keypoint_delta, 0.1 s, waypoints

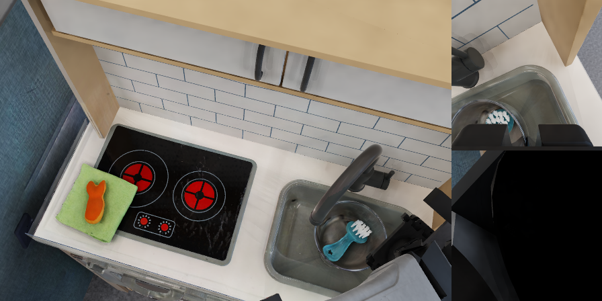R 244 756 160, 14 84 53, 75 26 -61, 4. Camera 823, 0 91 42, 100 0 0

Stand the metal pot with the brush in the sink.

R496530503495504493488502498
